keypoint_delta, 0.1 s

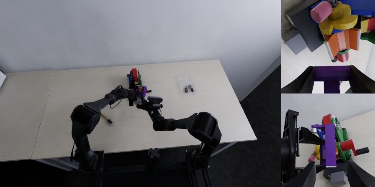R 25 838 500, -32 30 90, 90 39 19, 40. L -28 881 572, 43 74 52, 10 -61 79, 47. Camera 1005, -1 84 54, 100 1 0

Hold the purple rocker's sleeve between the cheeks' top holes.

R500500500504502502496498500 L500500500496528464505473535
